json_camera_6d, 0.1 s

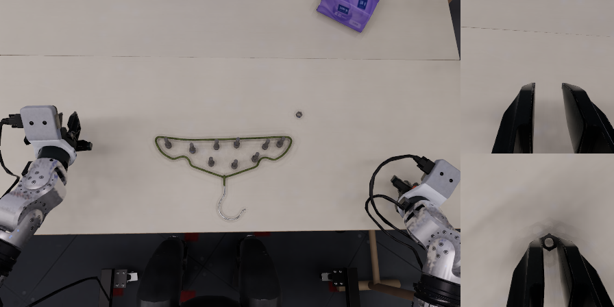R 365 69 707, 29 -27 92, 82 57 -9, 12. L -309 -69 650, -11 -72 68, 99 -8 7, 22. Camera 719, 5 -25 -97
{"right": {"position": [0.365, 0.069, 0.707], "rotation": [0.498, -0.775, -0.389, 0.816, 0.571, -0.091], "gripper": 0.012}, "left": {"position": [-0.309, -0.069, 0.650], "rotation": [-0.009, -0.688, -0.726, 0.994, -0.085, 0.068], "gripper": 0.022}}

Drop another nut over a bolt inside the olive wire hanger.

{"right": {"position": [0.328, 0.054, 0.694], "rotation": [0.412, -0.803, -0.431, 0.885, 0.464, -0.018], "gripper": 0.000}, "left": {"position": [-0.309, -0.069, 0.650], "rotation": [-0.008, -0.688, -0.726, 0.994, -0.085, 0.069], "gripper": 0.022}}
